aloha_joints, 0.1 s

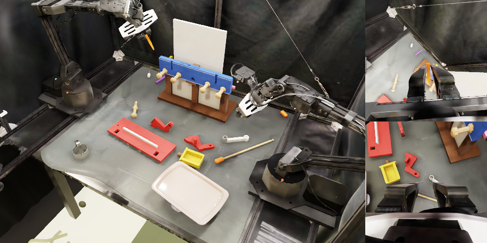R joints -17 -55 52 -1 58 0, 64 -266 214, 18 55 -82, 96 -28 2, 24. L joints 11 -10 6 44 96 -128, 208 210 317, 66 19 -73, 64 -64 41, 9. Camera -682 -461 855, 64 36 -68, 49 -87 0
[0.197, -0.180, 0.103, 0.770, 1.680, -2.230, 0.15, -0.295, -0.960, 0.902, -0.013, 1.007, -0.002, 0.39]

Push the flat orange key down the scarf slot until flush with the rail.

[0.031, -0.103, -0.024, 0.972, 1.703, -2.147, 0.00, -0.295, -0.960, 0.902, -0.013, 1.007, -0.002, 0.41]
